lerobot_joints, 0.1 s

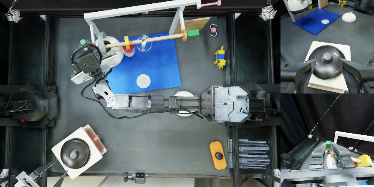R joints -2 39 -38 -77 61 87, 194 171 288, 86 47 -20, 48 -88 -3, 14. L joints -81 7 20 45 103 -134, -221 285 185, 61 -60 -52, -70 -71 -1, 46. Camera 3 -10 870, 6 1 -100, 0 -100 -1
{"right_j1.pos": -1.9, "right_j2.pos": 39.1, "right_j3.pos": -38.3, "right_j4.pos": -77.3, "right_j5.pos": 60.7, "right_j6.pos": 86.8, "right_grip.pos": 23, "left_j1.pos": -80.9, "left_j2.pos": 6.5, "left_j3.pos": 20.0, "left_j4.pos": 44.6, "left_j5.pos": 103.0, "left_j6.pos": -133.8, "left_grip.pos": 73}

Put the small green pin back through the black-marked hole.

{"right_j1.pos": -1.9, "right_j2.pos": 39.3, "right_j3.pos": -37.3, "right_j4.pos": -77.6, "right_j5.pos": 60.5, "right_j6.pos": 87.3, "right_grip.pos": 0, "left_j1.pos": -80.9, "left_j2.pos": 6.5, "left_j3.pos": 20.0, "left_j4.pos": 44.6, "left_j5.pos": 103.0, "left_j6.pos": -133.8, "left_grip.pos": 75}
